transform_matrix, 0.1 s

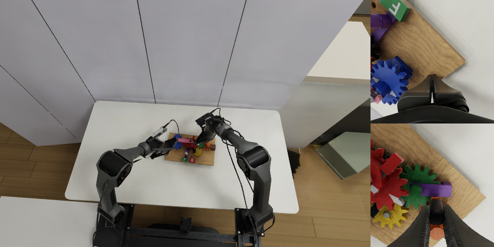R 380 -100 84, 11 7 -99, 61 -79 2, 13. L 335 103 33, 29 -19 -94, -55 77 -32, 0. Camera -95 6 1091, 49 0 -87, 3 -100 1
right matrix: 0.786 0.608 0.113 0.380 0.604 -0.794 0.068 -0.100 0.131 0.015 -0.991 0.084; gripper: 0.013
left matrix: -0.785 -0.546 0.294 0.335 -0.607 0.772 -0.186 0.103 -0.125 -0.324 -0.938 0.033; gripper: 0.000

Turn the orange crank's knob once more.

right matrix: 0.785 0.609 0.110 0.388 0.604 -0.793 0.075 -0.118 0.133 0.007 -0.991 0.082; gripper: 0.000
left matrix: -0.793 -0.566 0.226 0.317 -0.601 0.785 -0.146 0.113 -0.095 -0.251 -0.963 0.012
